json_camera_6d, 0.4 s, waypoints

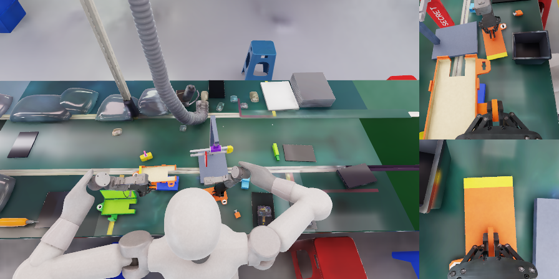R 28 306 1262, -50 56 66, -21 -82 53, 8. L -272 232 1063, 68 25 70, 9 91 -41, 8. Camera 1244, 2 -55 -84
{"right": {"position": [0.028, 0.306, 1.262], "rotation": [-0.840, -0.131, -0.527, -0.207, -0.820, 0.533], "gripper": 0.008}, "left": {"position": [-0.272, 0.232, 1.063], "rotation": [0.732, -0.340, -0.591, 0.091, 0.908, -0.410], "gripper": 0.008}}

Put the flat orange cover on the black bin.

{"right": {"position": [0.027, 0.308, 1.265], "rotation": [-0.838, -0.129, -0.530, -0.210, -0.820, 0.533], "gripper": 0.032}, "left": {"position": [-0.272, 0.231, 1.063], "rotation": [0.732, -0.340, -0.591, 0.091, 0.908, -0.409], "gripper": 0.000}}
